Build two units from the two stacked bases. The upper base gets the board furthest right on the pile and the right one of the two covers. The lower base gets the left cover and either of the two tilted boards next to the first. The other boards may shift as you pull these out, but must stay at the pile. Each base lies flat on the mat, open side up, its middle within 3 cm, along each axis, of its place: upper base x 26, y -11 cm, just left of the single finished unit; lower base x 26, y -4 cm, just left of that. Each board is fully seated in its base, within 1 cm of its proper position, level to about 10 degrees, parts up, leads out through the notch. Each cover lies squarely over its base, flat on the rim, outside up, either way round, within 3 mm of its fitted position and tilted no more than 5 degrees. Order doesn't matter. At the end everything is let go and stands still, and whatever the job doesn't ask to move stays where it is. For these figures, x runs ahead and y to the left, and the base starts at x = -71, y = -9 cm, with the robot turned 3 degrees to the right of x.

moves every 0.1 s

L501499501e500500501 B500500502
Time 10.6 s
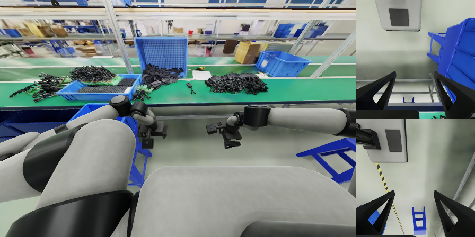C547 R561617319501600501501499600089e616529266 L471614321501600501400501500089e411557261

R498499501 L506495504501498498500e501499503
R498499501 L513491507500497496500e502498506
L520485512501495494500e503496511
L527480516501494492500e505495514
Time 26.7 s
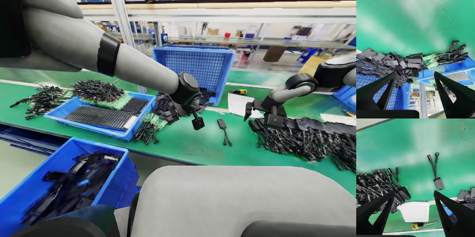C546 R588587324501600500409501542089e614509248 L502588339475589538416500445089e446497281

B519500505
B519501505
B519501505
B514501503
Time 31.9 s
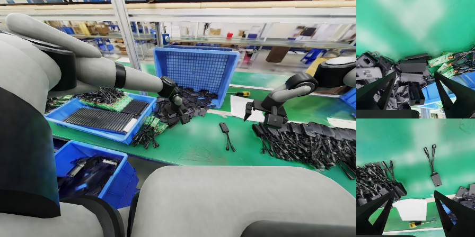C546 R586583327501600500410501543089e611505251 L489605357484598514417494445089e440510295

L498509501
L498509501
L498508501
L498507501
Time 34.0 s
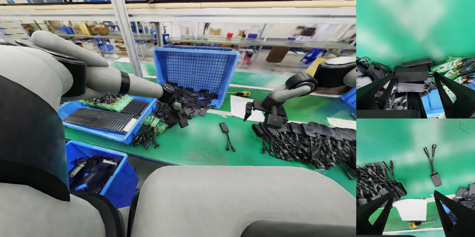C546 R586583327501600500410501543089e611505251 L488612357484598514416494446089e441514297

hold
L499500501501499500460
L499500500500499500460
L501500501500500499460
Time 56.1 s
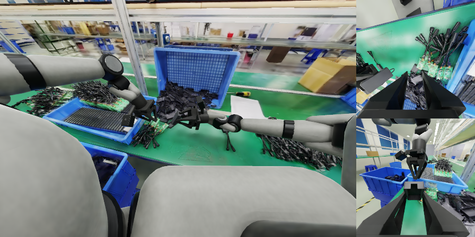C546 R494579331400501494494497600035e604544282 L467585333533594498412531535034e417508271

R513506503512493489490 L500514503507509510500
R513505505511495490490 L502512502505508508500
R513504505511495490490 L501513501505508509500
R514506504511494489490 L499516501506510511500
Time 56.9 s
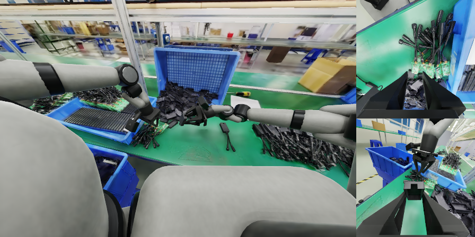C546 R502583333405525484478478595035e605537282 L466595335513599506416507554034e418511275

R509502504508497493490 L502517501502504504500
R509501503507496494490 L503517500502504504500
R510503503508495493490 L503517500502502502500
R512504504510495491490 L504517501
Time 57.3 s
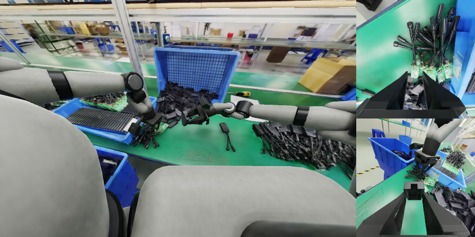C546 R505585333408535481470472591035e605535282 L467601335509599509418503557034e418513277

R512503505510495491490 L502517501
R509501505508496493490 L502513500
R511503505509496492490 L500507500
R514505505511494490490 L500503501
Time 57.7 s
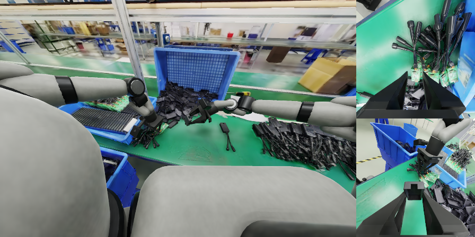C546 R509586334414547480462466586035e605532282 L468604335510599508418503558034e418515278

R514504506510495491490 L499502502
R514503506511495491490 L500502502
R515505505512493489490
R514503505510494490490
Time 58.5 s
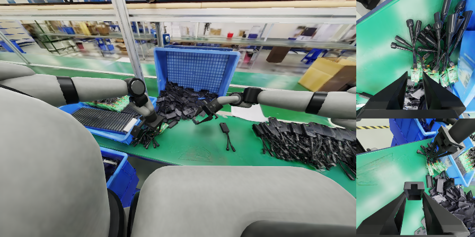C546 R519591337431571484441458569035e605526281 L468605335509599509418503558034e418516279

R513503504511493489490
R511502503510494491490
R511502503510494491490
R514504504512493490490
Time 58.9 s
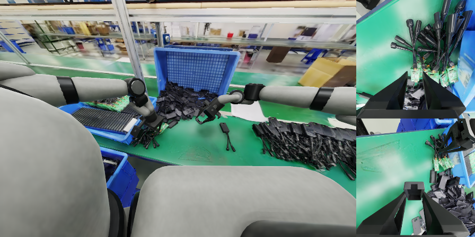C546 R524592339442581489430458558035e605523280 L468605335509599509418503558034e418516279

R512501504510494491490
R512501503510494491490
R514504504511493490490
R512504503510494491490
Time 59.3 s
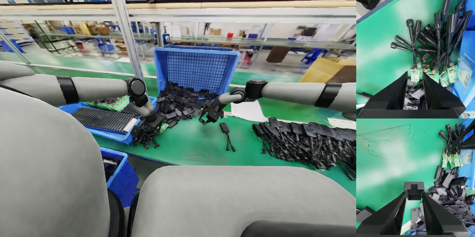C546 R529594340454589496420461546035e605521279 L468605335509599509418503558034e418516279

R511503504510494491490
R513503504511493490490
R512502504510495491490
R512502504510495491490
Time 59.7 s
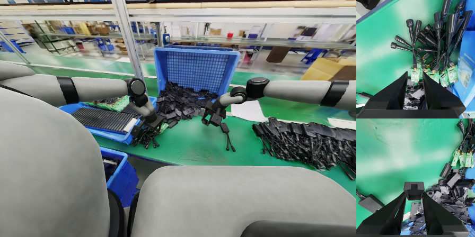C546 R533596341465594504413466535035e606519278 L468605335509599509418503558034e418516279

R513503505511494490490
R512502505510495492490
R512502505510495492490
R514503505511494490490
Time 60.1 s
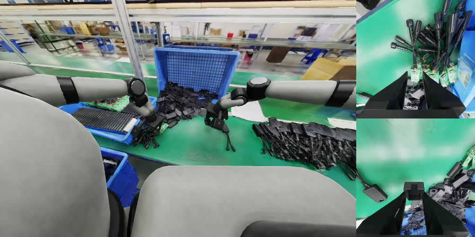C546 R538598343476596514407473524035e606517276 L468605335509599509418503558034e418516279

R512502505510495491490
R512501505510495491490
R514501506512494490490
R512501505510494492490
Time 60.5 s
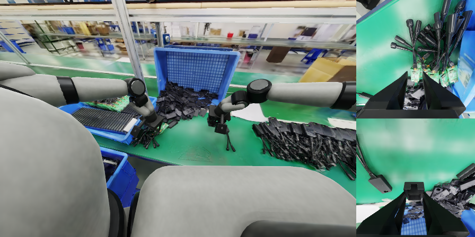C546 R543599344487596525402483514035e607516274 L468605335509599509418502558034e418516279

R511501505510494492490
R513502506511494490490
R510502504509495491490
R508504504507496494490
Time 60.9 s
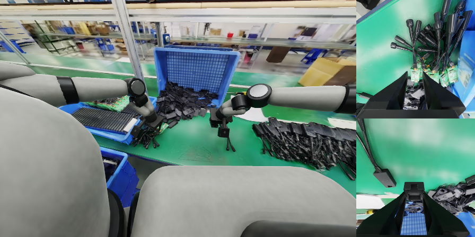C546 R547601345496593536400493505035e607516273 L468605335509599509418502558034e418516279

R507507505507496495490
R507511503506497495490
R505510501504498496490
R502510500503498498490
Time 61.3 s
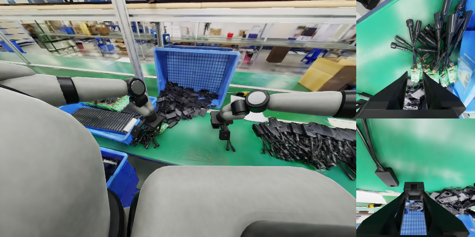C546 R550605346500591542400499502035e607517273 L468605335509599509418502558034e418516279

R500509501
R499510500
R499509501
R500508502
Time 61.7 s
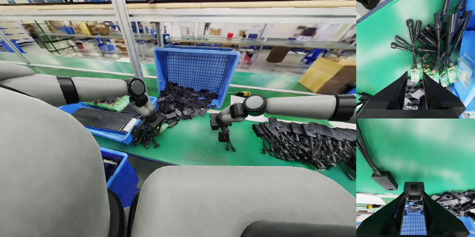C546 R550608346500591543400499501035e607519273 L468605335509599509418502558034e418516279

R501508501
R501507501
R500506502
R501505502
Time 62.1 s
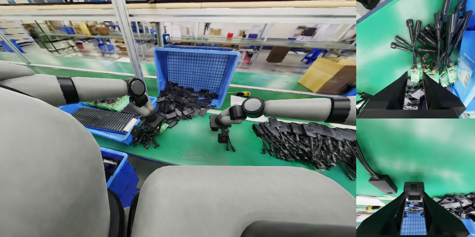C546 R550611346500591542400499501035e607520274 L468605335509599509418502558034e418516279

R501505502
R501506501
R501506502
R500506501
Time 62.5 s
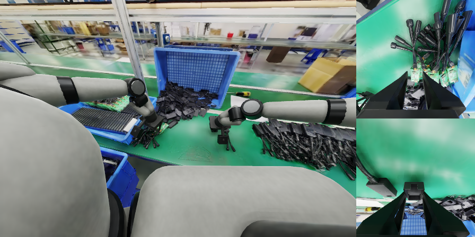C546 R550613346500591542400499501035e607521275 L468605335509599509418502558034e418516279

R500505502
R500505502
R501505502
R501506501
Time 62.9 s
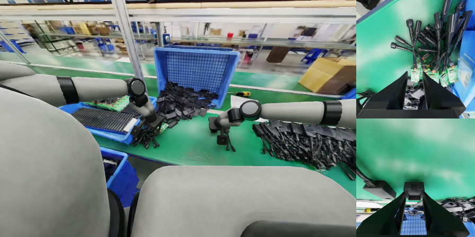C546 R550615346500591543400499501035e607522275 L468605335509599509418502558034e418516279

R501506501
R500503502
R500501502
R500501502
R500501502
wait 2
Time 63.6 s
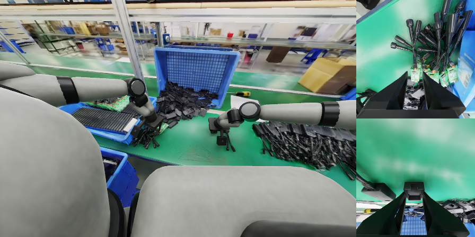C546 R550616346500590543400499501035e607523276 L468605335509599509418502558034e418516279

hold
hold
R501501501501500499518 L501506500500500499493
R501501500500500499518 L502511500500500499493
R501501500500500499517 L502514499
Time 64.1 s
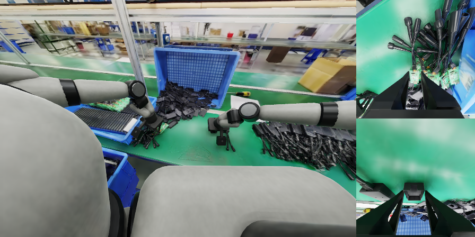C546 R550616347500590543400500501049e607523276 L468607336509599509418502558026e418517279

R501494498 L503512499
R501489495 L503511500
R500486494 L503510500
R500488496 L502507499
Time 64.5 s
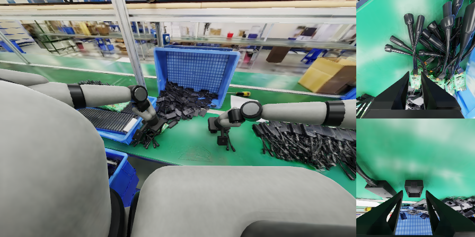C546 R550613345500590544400500501051e607521274 L469611335510599509418503558026e418519281

R501489495 L501505500
R501489494 L500504500
R500489495 L501504500
R500489496 L501504499
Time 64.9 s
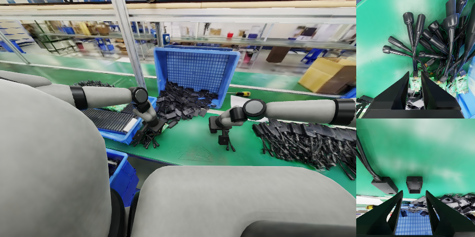C546 R550610344500590544400500501051e608519272 L469613336510599509418503558026e419520281

R500490495 L501503500
R500491495 L500503500
R500492496 L500503500
R500493496 L500503500
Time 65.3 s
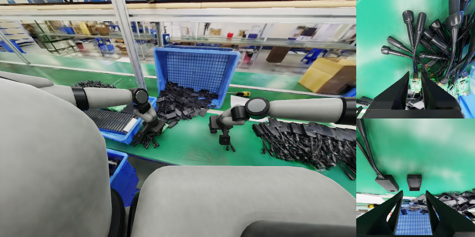C546 R550608343500590544400500501051e608518271 L469614336510599509418503558026e419521282

R500493496 L501502500
R500494496 L501502500
R500493496
R500493497
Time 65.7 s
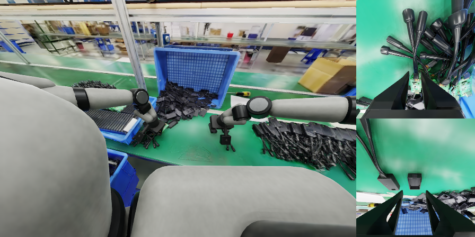C546 R550606342500590544400500501051e608517270 L469615336510599509418503558026e419521282

R500492496
R499493496
R500493496
R500493496
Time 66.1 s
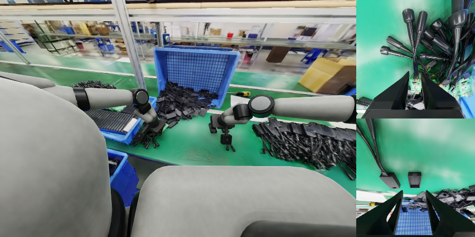C546 R550604341500590544400500501051e608515269 L469615336510599509418503558026e419521282

R500493496
R500493496
R500495497
R499497498
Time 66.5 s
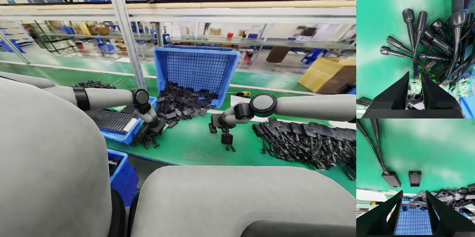C546 R550603341500590544400500501051e609514268 L469615336510599509418503558026e419521282

R499498498
R499498498
R499498499
hold
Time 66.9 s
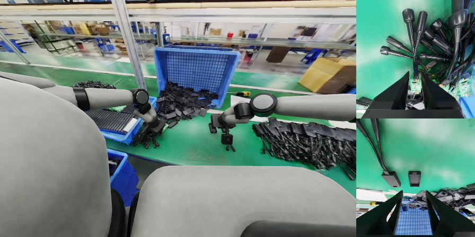C546 R550603340500590543400500501051e609514268 L469615336510599509418503558026e419521282

hold
hold
L500500500501500499474
L499500500501500499474
L500499498499500499487
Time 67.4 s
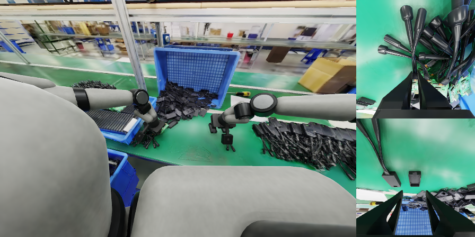C546 R550603340500590543400500501051e609514268 L469615336510599510418502558011e419521282

L500499498499500499489
L501499498499501499489
L501499499500501500489
hold
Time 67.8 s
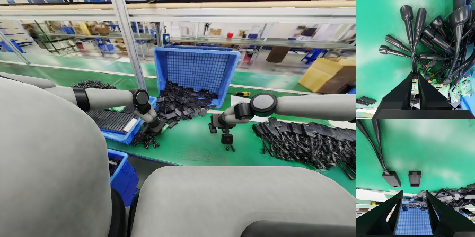C546 R550602340500590543400500501051e609514267 L470615336511599509419504558011e419521282

hold
R505497498498502501500 L499493501
R509494496497503501500 L499488500
R513493497496504501500 L499484501
R508494500498503501500 L499488501
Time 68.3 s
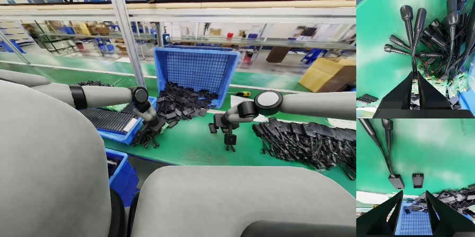C546 R552601338500592538400499504051e609512265 L470612336511599509419503558011e419519281

R509494501499503500500 L500487502
R512494499497504500500 L501485501
R515492499496505500500 L502482502500499500490
R516491501497505501500 L501481503
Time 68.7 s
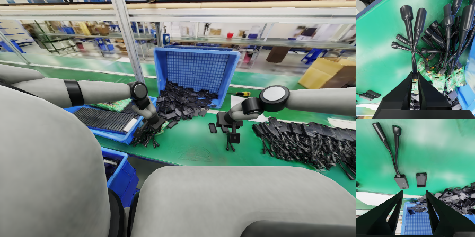C546 R556599336501594534400498509051e609510263 L470607335511599508419505558011e419517280

R516493499497505501500 L500481504
R514494500497505500500 L500483504
R513493500497504500500 L506488503502498501490
R513493500497504500500 L511492503501497501490
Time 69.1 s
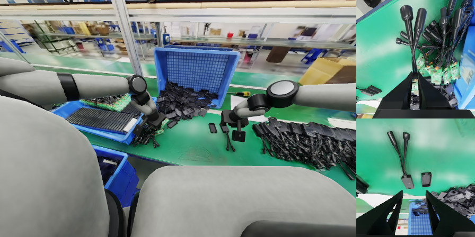C546 R560596335502596528401498514051e609508260 L471602335510599509417504556011e419514280

R514493500497505501500 L515494503501497501490
R514493500497505501500 L517496503500497501490
R515493500497504500500 L516496504501497500490
R514493499497504500500 L516495505501497500490
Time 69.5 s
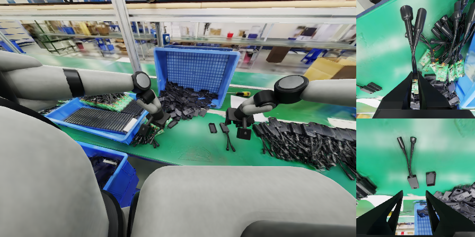C546 R565594333502597523402497520051e609507258 L477601335510599508415504552011e422513282

R514493499497505500500 L516495504501496501490
R510495501499504500500 L511496504
R510495501499503500500 L510498504501498501490
R511495500498503500500 L512500504501497501490
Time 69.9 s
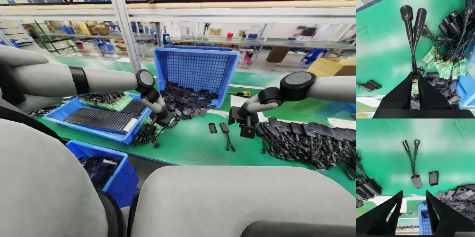C546 R568592332502598519403497524051e609506256 L481600336508599509412503548011e424512284

R514493500497504500500 L517500503501497500490
R514493500497505501500 L517499503501497500490
R513493499497505501500 L515500504500496501490
R513494499497505500500 L516500504500496501490
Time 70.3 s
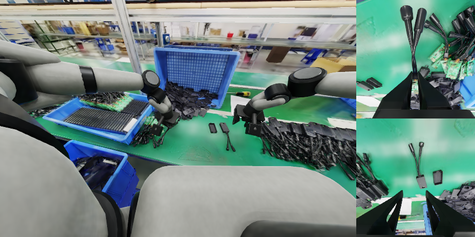C546 R572590331502599514404497529051e609505255 L487601336508599509410503543011e426512286

R513493499497504500500 L517500504501497501490
R511494500498503500500 L513500503
R511495501498503500500 L513500503501497501490
R510495500498504500500 L514500503500496501490
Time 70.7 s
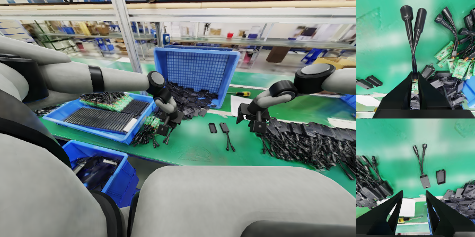C546 R575588329502599510406498533051e609504254 L493601336507599509408503539011e429513289

R512494500498504500500 L517500503500496500490
R511494500498504500500 L516500503501496501490
R512494500498504500500 L515500502501496501490
R511494499498504501500 L516500502500497501490
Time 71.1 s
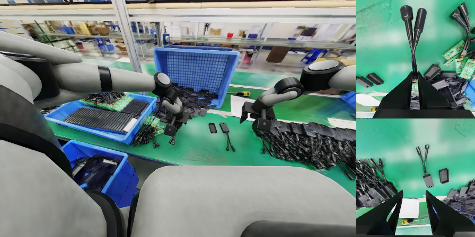C546 R579586328501600506407499537051e609504253 L499601336506599509406503534011e432513292

R512494500498504501500 L516500503500497501490
R510495501498503500500 L513500503
R508497501 L513500502501497501490
R506497500499502500500 L514500503501496501490
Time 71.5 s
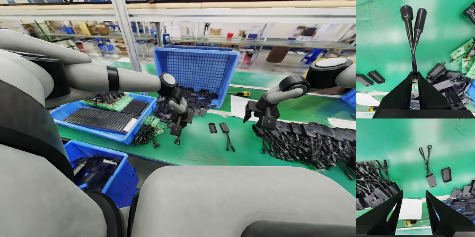C546 R581585328501600503408499540051e609503252 L504602337505599509405502530011e434514294

R506497500 L516500502500496501490
R507496501499502500500 L516500502500497501490
R507496501499502500500 L516500503500496501490
R507497502499503500500 L516501502500496501490
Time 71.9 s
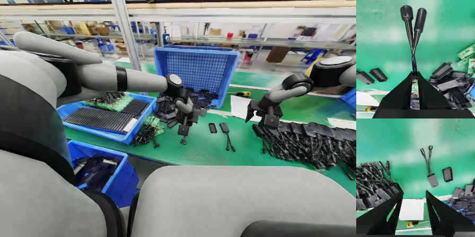C546 R583584327500600501409500542051e609503252 L510602337504599509403502525011e438515297

R506497501 L516501502500496500490
R506497501499502500500 L513501501
R505498501 L513501501500497501490
R504499502 L514501502500496501490
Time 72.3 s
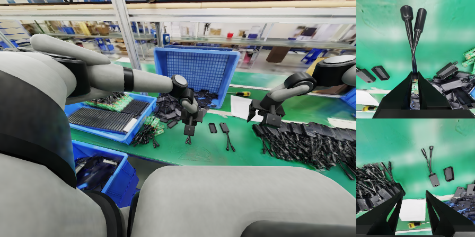C546 R584583327500600500410500543051e609503252 L515602338504599510402501520011e441516299

R502500502 L517500501500497501490
R502500502 L517501501500497501490
R502500502 L517500502500496500490
R501500502 L517500502500496500490
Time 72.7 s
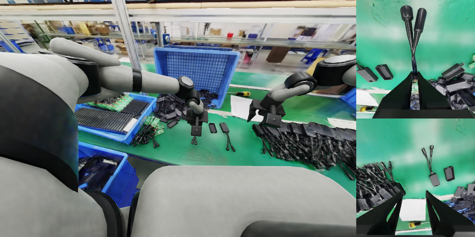C546 R585583327500600500410500544051e609503252 L520603338502600509401501516011e445517301

R501500501 L517500502500496501490
L515499502
L516499501500497500490
L515499503500496500490
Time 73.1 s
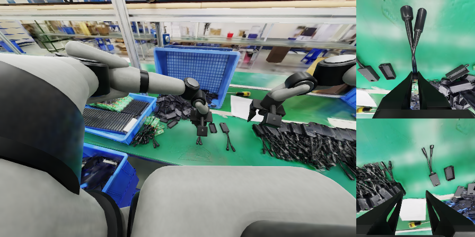C546 R585583327500600500410500544051e609503252 L525604338501600509401500511011e448518303

L515499502500497500490
L515498502500497500490
L513498502
L512498502501498500490
